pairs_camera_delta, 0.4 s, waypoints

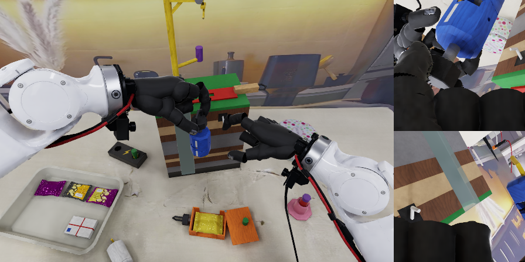R 75 26 530, -90 32 29, 12 83 -55, 53, tips -46 -112 209, -29 -170 210, -30 -119 117, -5 -123 123, 0 -119 94. L 4 -19 459, 76 62 18, 40 -68 61, 25, tips -4 122 219, 1 151 207, -11 112 130, -3 124 111, 16 121 105. Camera 673, -4 -69 -72

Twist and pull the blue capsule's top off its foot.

R: position x=-5 y=+62 z=+52 rotation rx=-12.7 ry=-14.3 rz=+6.9 grip=+2 thumb thumb_x=+0 thumb_y=+0 thumb_z=+0 index index_x=+0 index_y=+0 index_z=+0 middle middle_x=+0 middle_y=+0 middle_z=+0 little little_x=+0 little_y=+0 little_z=+0 | L: position x=+11 y=+61 z=+60 rotation rx=-0.6 ry=+7.3 rz=+7.5 grip=-25 thumb thumb_x=+0 thumb_y=+0 thumb_z=+0 index index_x=+0 index_y=+0 index_z=+0
